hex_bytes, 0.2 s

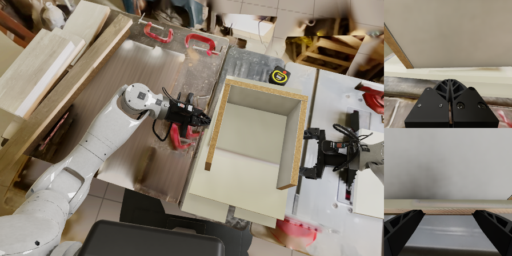R 317 771 192, -83 52 21, 25 0 97, 89. L 63 778 295, 89 44 -11, -17 11 -98, 0. Camera 801, 0 94 34, 100 0 0

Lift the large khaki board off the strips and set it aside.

80B7FD7FC7ED80080101380F7FD7FF8087EE7FBFFF
